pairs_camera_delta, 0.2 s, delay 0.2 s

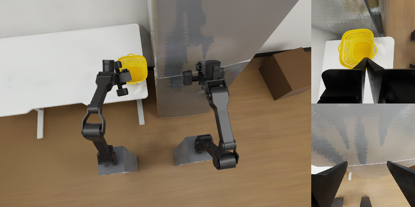R 205 -156 943, -11 -51 85, 99 -11 6, 86. L -176 -148 1143, 33 -20 92, 21 97 13, 0. Camera 1224, 0 -32 -95

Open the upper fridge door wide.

R: position x=+0 y=+0 z=+0 | L: position x=+27 y=-4 z=-38 rotation rx=+7.2 ry=+9.6 rz=-14.0
